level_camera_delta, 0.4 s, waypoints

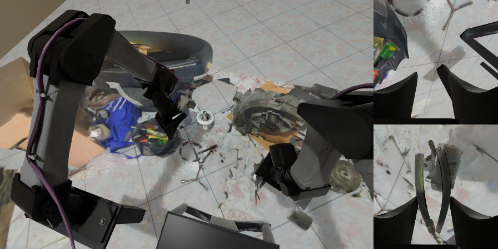R 200 699 147, 4 90 44, 78 24 -57, 50. L -158 586 296, 23 93 -30, 51 -38 -77, 48. Camera 821, -13 86 49, 99 15 0

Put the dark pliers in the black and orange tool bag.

R435465518508497521457 L525495488487481494501
